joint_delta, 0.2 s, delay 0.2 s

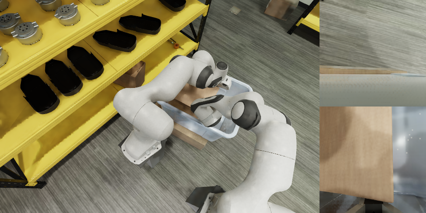R joints 26 76 19 -99 33 183 30, 412 139 202, -1 32 -95, 19 -93 -32, 0. L joints 5 88 -9 -66 18 163 20, 684 207 195, 17 -5 -98, 22 -97 9, 0. Camera -146 26 1377, 31 29 -91, 68 -73 0

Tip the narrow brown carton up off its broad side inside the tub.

R514525488541497486506500 L508497492488502501512500
